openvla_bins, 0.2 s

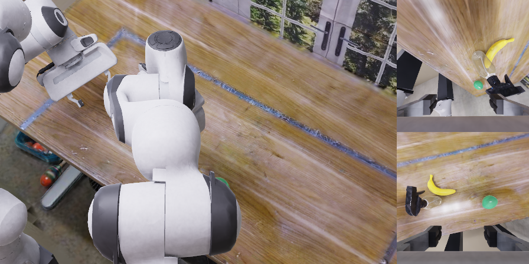R -65 -36 1412, 1 53 85, 69 61 -39, 61. L -275 -102 1550, 51 82 25, 83 -55 8, 78. Camera 1438, 0 -53 -85

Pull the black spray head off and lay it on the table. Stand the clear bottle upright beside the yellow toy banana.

118 116 139 129 130 132 203 134 127 136 113 122 111 255
